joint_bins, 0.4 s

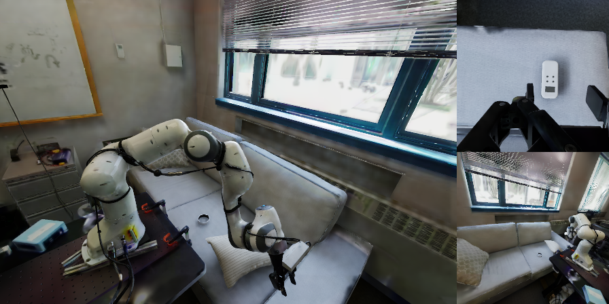R joints -27 63 -28 -98 -42 178 -82, 421 -550 237, -2 -52 -85, -100 3 0, 62. Camera -72 -671 1043, 62 65 -44, 74 -67 5

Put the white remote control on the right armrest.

128 128 128 128 128 128 128 180
